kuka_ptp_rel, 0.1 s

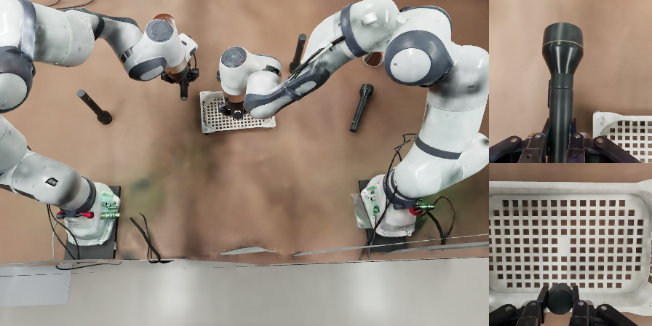R joints 23 35 38 -113 -32 137 76, 299 2 68, 1 0 -100, 7 -100 0, 28. L joints -22 10 -18 -137 24 153 -64, 419 200 113, 18 1 -98, 7 -100 0, 22. Camera -232 -19 1112, 31 0 -95, -3 -100 -1

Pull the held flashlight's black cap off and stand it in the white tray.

R: PTP_REL {A1 0.87, A2 0.98, A3 -1.00, A4 0.40, A5 -0.45, A6 0.73, A7 0.27}
R: GRIP(0.2)
L: GRIP(0.5)
